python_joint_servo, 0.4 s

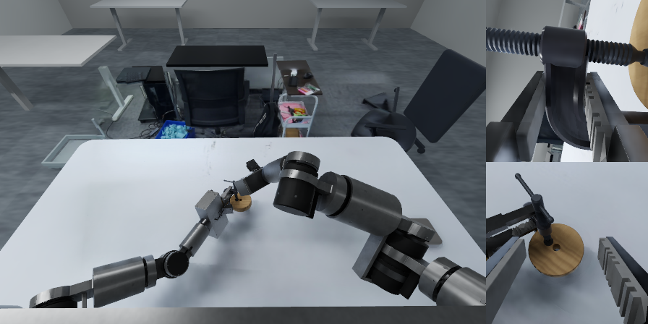R joints 149 -108 24 73 26 -83 -138, 488 -25 205, 48 32 -82, 56 -83 0, 40. L joints -97 -98 154 -53 113 39 -51, 517 40 104, 88 -47 -9, -20 -18 -96, 19. Torso joints 30. Base. Camera 81 -3 735, 68 -1 -74, -1 -100 0
right.servo_j([2.603, -1.890, 0.410, 1.280, 0.456, -1.450, -2.413])
right.gripper.move(0.040)
left.servo_j([-1.691, -1.711, 2.681, -0.930, 1.979, 0.684, -0.882])
left.gripper.move(0.019)
torso.move(0.030)
base.move(0.000, 0.000, 0.000)

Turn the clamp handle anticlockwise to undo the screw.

right.servo_j([2.635, -1.907, 0.381, 1.237, 0.493, -1.414, -2.406])
left.servo_j([-1.798, -1.698, 2.742, -0.735, 2.299, 0.725, -1.126])
left.gripper.move(0.000)
